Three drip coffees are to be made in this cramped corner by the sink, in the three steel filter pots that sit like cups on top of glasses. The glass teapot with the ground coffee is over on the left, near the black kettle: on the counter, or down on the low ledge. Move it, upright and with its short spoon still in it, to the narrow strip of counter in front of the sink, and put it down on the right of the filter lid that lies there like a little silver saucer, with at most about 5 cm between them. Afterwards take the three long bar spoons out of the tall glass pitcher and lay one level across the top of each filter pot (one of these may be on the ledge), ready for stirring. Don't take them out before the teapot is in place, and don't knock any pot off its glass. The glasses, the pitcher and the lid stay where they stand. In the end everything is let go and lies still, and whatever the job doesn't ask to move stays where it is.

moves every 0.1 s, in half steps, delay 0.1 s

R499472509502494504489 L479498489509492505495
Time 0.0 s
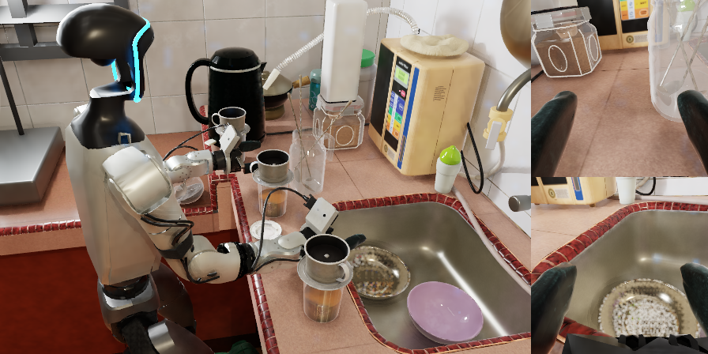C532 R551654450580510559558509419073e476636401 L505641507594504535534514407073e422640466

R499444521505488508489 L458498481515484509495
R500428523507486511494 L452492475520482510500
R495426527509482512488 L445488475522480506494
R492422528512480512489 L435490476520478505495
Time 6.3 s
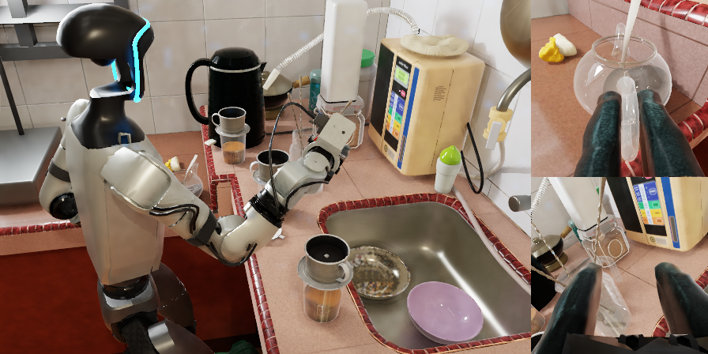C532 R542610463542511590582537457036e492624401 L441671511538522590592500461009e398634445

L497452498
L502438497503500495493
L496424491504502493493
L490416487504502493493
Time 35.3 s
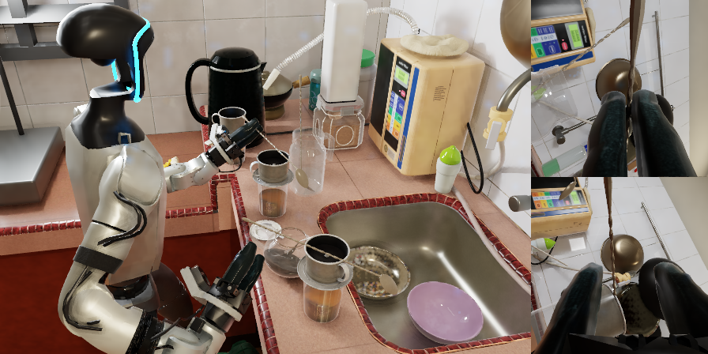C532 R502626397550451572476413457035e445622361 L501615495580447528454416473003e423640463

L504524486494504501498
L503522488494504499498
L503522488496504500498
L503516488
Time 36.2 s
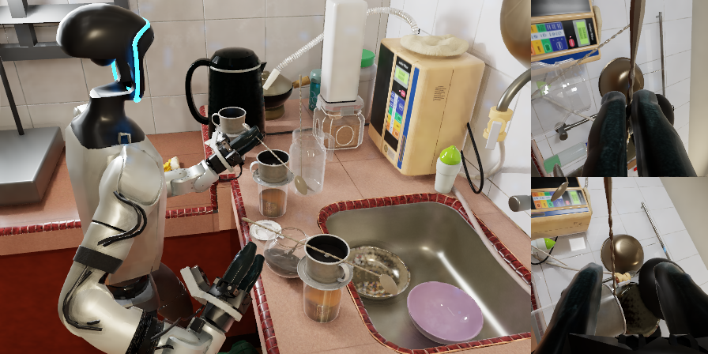C532 R502626397550451572476413457035e445622361 L502619494581448528453415476003e423641462

L501504491
L500502493
hold
hold
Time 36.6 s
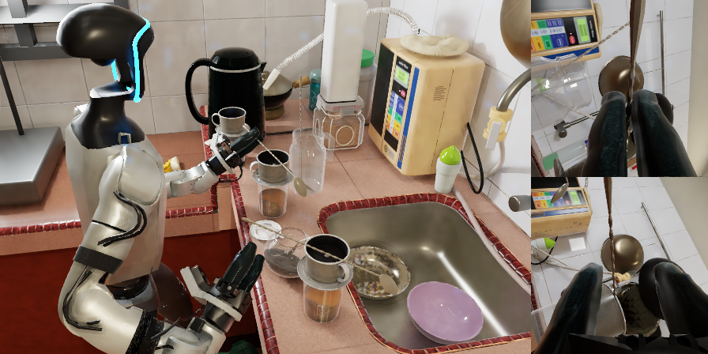C532 R502626397550451572476413457035e445622361 L502620493581448528453415477003e423641461

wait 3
L502506501
L503510502
L503510502499500502520
L503504502500500500520
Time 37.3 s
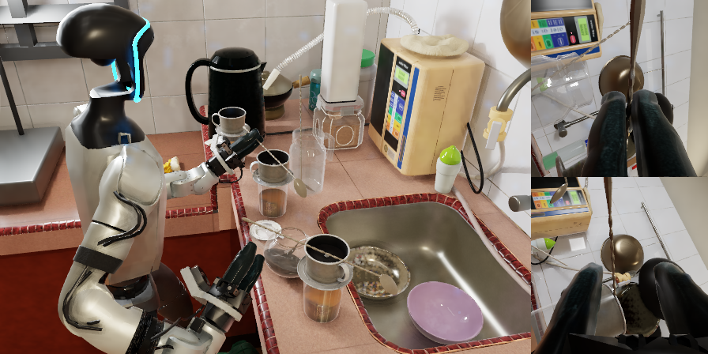C532 R502626397550451572476413457035e445622361 L502621493581448528453415477005e423641461

L502500501500500500515
hold
hold
hold
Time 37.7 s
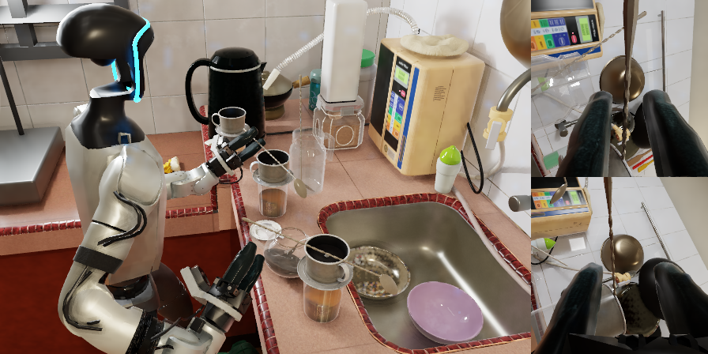C532 R502626397550451572476413457035e445622361 L502621493581448528453415477021e423641461

hold
L490508496
L478516494
L461526488
L452528482
L447504484512500507500
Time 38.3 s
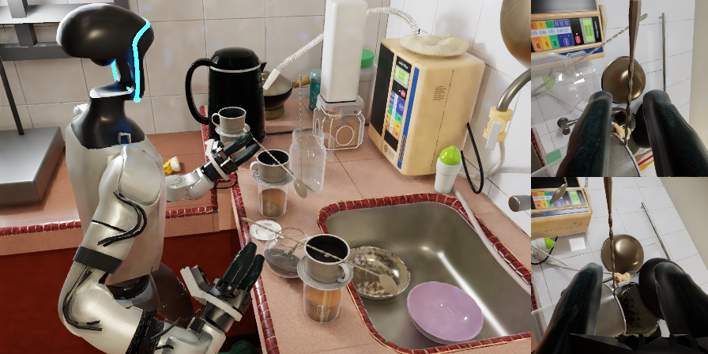C532 R502626397550451572476413457035e445622361 L497624492581449529454414478021e419641460

L446480485525498517500
L455456486535496524505
L463450491536496525505
L474448500538494526506
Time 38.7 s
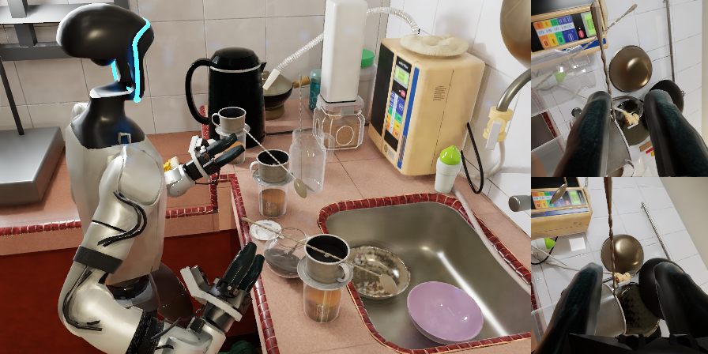C532 R502626397550451572476413457035e445622361 L489622489586455523463413467024e409639459

L479450504538494526500
L489452507538492526500
L493456512537492527500
L505460519537490527505
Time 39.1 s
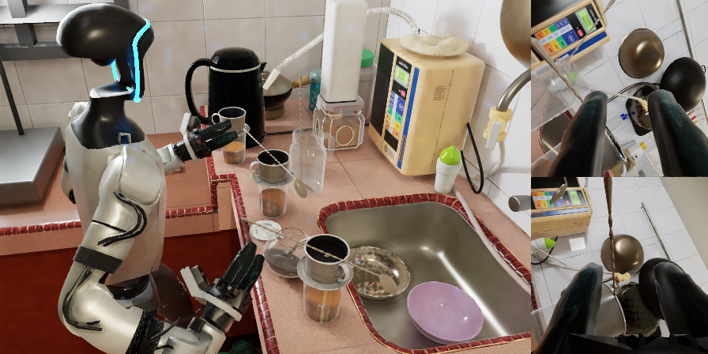C532 R502626397550451572476413457035e445622361 L487614489592465516478418448028e403636464

L513460524538490526505
L531464533538490526505
L544470539537490527500
L556480546535488526500
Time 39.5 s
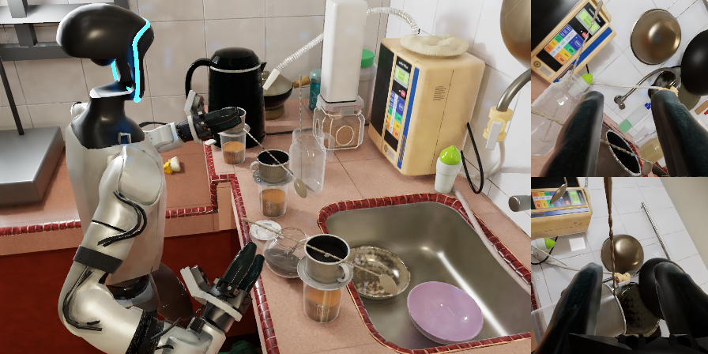C532 R502626397550451572476413457035e445622361 L491606492596476512491430430034e405633475

L564494553531488526500
L549504546522490521500
L552512546521488523500
L552514546520488521500e552482527
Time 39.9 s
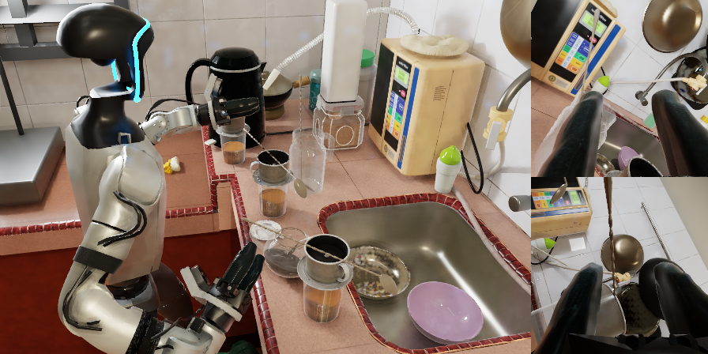C532 R502626397550451572476413457035e445622361 L502603497598485511501442418034e416629486

L554510545521488520500
L533514539514490516500
L526514535513492513500
L523508531513492510500
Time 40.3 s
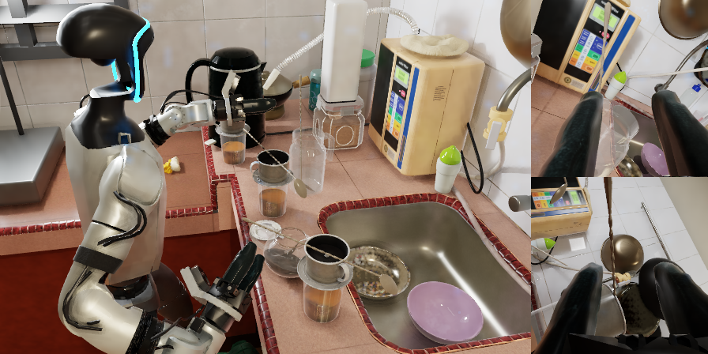C532 R502626397550451572476413457035e445622361 L510605502599494513509451413034e424627490

L523504531514492508500
L518504528509492508500
L514502527509492505500
L513498524509494505500
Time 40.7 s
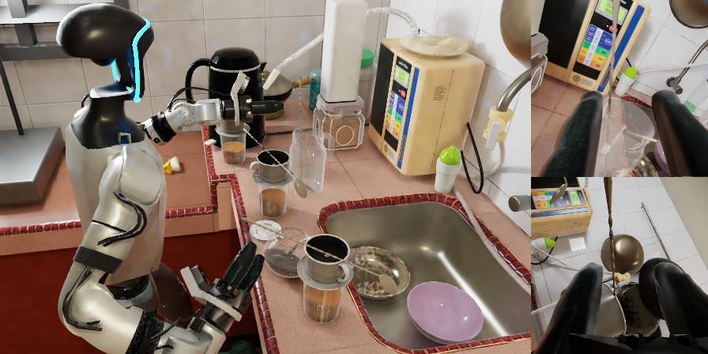C532 R502626397550451572476413457035e445622361 L515607504599499515513457411034e427625491

L511496523507494504500
L511496523507494504500
L509494524508494502500
L505494522506494501500
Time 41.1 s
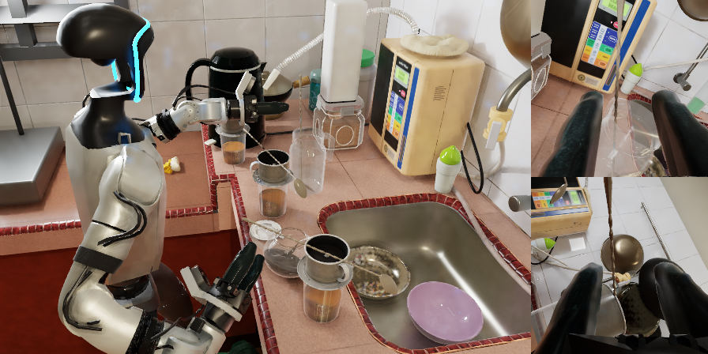C532 R502626397550451572476413457035e445622361 L517608505599503515515460410034e430623492

L500490519503494499500
L497488517502496497500
L498486515502496497500
L498486515502496497500
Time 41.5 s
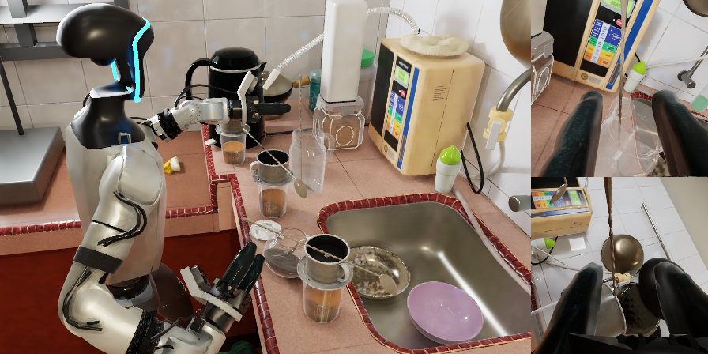C532 R502626397550451572476413457035e445622361 L518609506599504516516461409034e430623492

L497486517502494497500
L496488514502494497500
L496490510
L499492506
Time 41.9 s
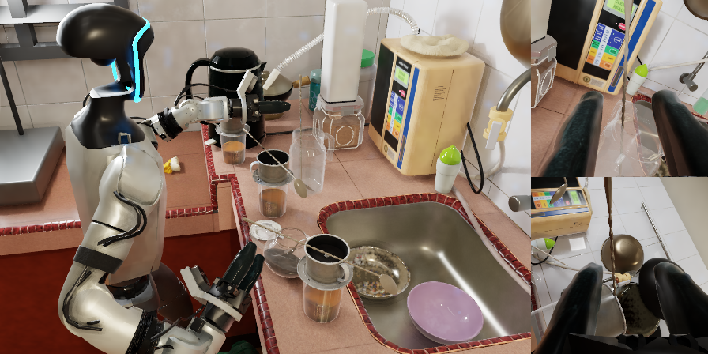C532 R502626397550451572476413457035e445622361 L518608507598503517517462409034e430623492

L499494502
hold
hold
hold
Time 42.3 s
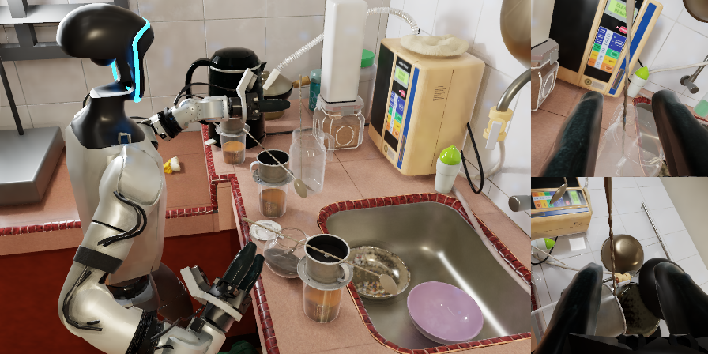C532 R502626397550451572476413457035e445622361 L518607508598502518518462409034e431622492

L527504502501496503496
L555506506499494506500
L570514508498494508483
L565524512499494509485
L540524508499496506475
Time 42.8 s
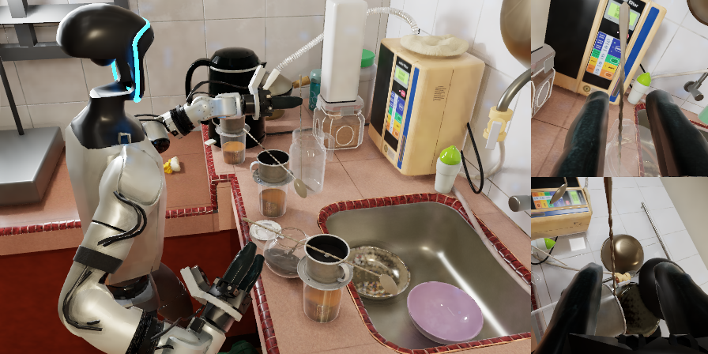C532 R502626397550451572476413457035e445622361 L526606509598503521521462410022e438620492

L520518503500498504482
L504510498501502503494
L503508495
L503508495
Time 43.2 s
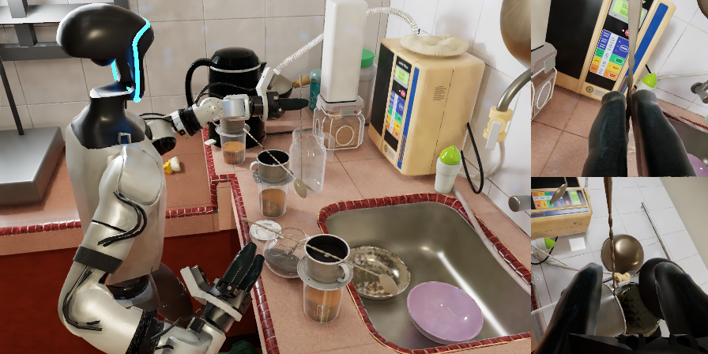C532 R502626397550451572476413457035e445622361 L530607510597504523522462410003e442619491

L503508495
L500492496501498503498
L499474494501494503498
L492448498501488503498
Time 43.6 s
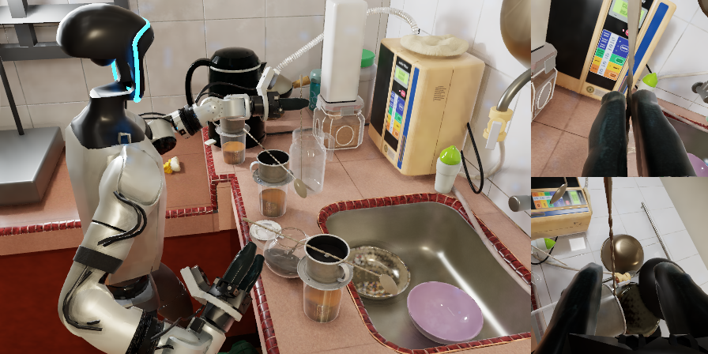C532 R502626397550451572476413457035e445622361 L530607510597505524524463410003e442619491

L487424502499484497498
L477410511495480492498
L468412518491478488498
L456418529486478484498
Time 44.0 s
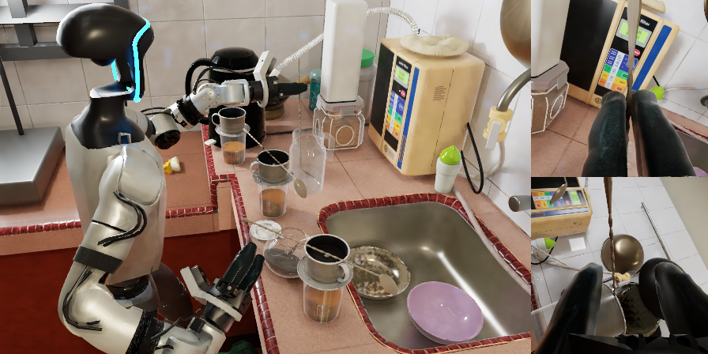C532 R502626397550451572476413457035e445622361 L527596511594505534534464413003e444616492

L447424536482478480498
L441438543478478475498
L437448546476480471498
L454468533483486478498
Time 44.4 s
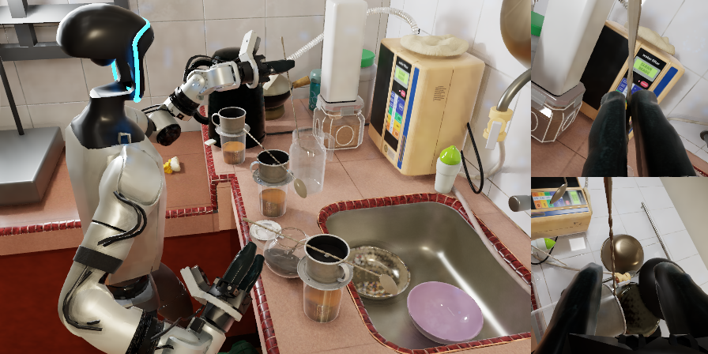C532 R502626397550451572476413457035e445622361 L519585518588499547541452423003e444615493

L453474530481488477498
L450480532480488476498
L460486527482490480498
L463488522482492480498
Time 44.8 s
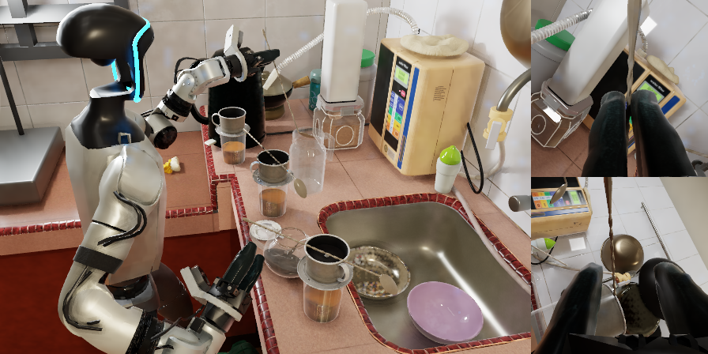C532 R502626397550451572476413457035e445622361 L510581524583494555541439432003e441617493

L463494517482494480498
L461496518482494480498
L472496511488496485498
L479496508488498488498
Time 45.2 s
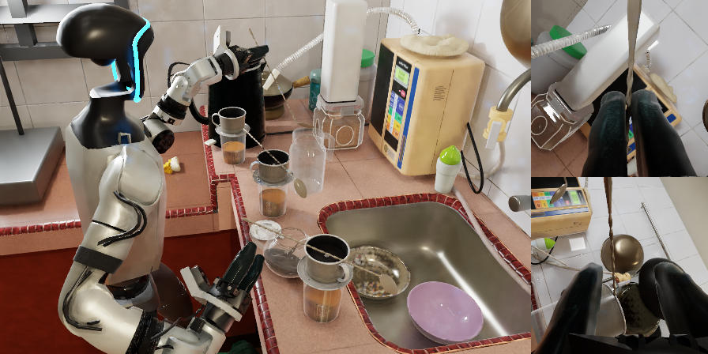C532 R502626397550451572476413457035e445622361 L504580528579491560537429440003e439620492

L481500505489498491498
L481502505489498491498
L482502503490498489498
L485502502490500489498e502512489
